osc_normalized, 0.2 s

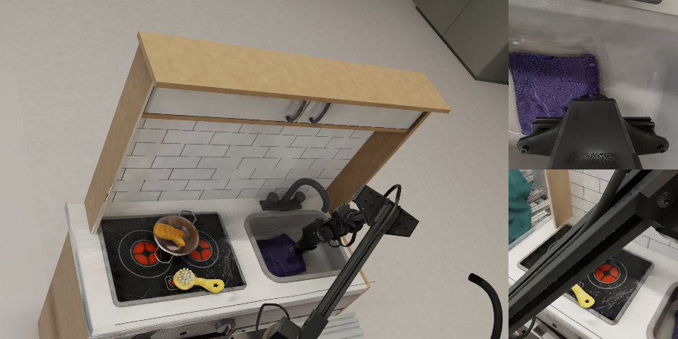R 282 -259 30, 23 1 -97, 15 -99 3, 9. Camera -204 498 912, 54 -53 -65, -33 -84 42

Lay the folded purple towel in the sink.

[0.001, -0.024, -0.019, -0.004, -0.003, 0.001, 1.00]
